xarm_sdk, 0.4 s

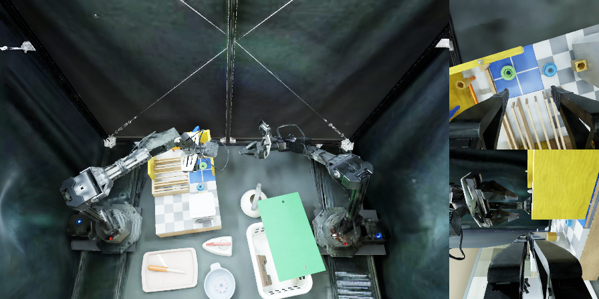R 279 -55 219, -17 99 1, 2 2 -100, 0. L 217 115 246, -1 -31 -95, -100 9 -2, 49. Camera -218 11 1244, 44 0 -90, 2 -100 0
right.set_servo_cartesian([278.6, -55.4, 218.8, -89.3, -1.5, 9.5])
right.set_gripper_position(0)
left.set_servo_cartesian([217.2, 115.5, 245.7, -179.0, -18.2, -95.5])
left.set_gripper_position(696)

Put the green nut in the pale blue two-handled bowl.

right.set_servo_cartesian([278.4, -55.2, 218.8, -89.4, -1.5, 9.6])
left.set_servo_cartesian([253.9, 120.5, 199.9, -180.3, -19.0, -95.2])
left.set_gripper_position(690)
